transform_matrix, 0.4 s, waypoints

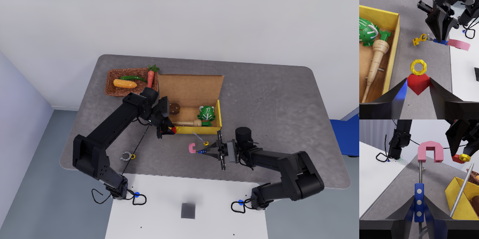R 181 -55 105, -9 98 -20, 93 16 33, 14. L 247 91 166, -7 -68 -73, -97 -11 20, 33. Camera -160 45 957, 50 2 -86, 7 -100 2
right matrix: -0.353 0.931 -0.093 0.181 0.152 0.155 0.976 -0.055 0.923 0.330 -0.196 0.105; gripper: 0.014
left matrix: 0.215 -0.974 -0.070 0.247 -0.722 -0.110 -0.683 0.091 0.658 0.197 -0.727 0.166; gripper: 0.033

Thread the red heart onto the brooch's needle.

right matrix: -0.353 0.931 -0.093 0.181 0.151 0.155 0.976 -0.055 0.923 0.331 -0.195 0.105; gripper: 0.000
left matrix: 0.014 -0.992 -0.126 0.247 -0.637 0.088 -0.766 0.052 0.771 0.091 -0.631 0.187; gripper: 0.028
